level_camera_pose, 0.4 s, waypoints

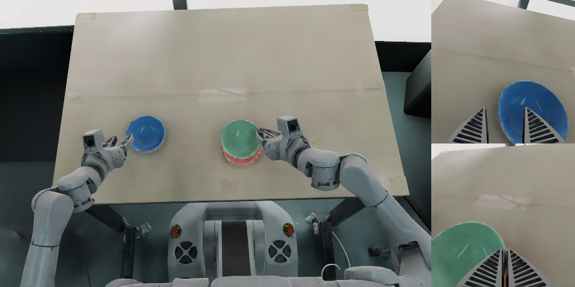R 121 1133 504, -39 69 61, 92 21 34, 5. L -324 1146 492, 11 69 71, 98 -21 5, 48. Camera 1252, -2 92 38, 100 2 0
R530783376461569561592521534005 L419786373511569571598479505048

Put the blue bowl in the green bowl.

R530791376461569561592521534000 L419797379511569571598479505050
